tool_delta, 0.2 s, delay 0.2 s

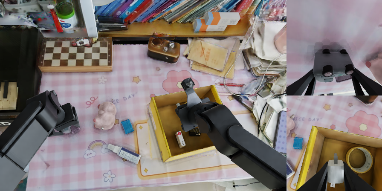R 172 625 247, -26 85 47, 89 2 45, 25. L -196 740 213, 24 96 -12, 89 -17 42, 59. Camera 772, 7 90 42, 100 -8 0

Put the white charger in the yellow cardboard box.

R443506580500496502475 L500498503499499500459
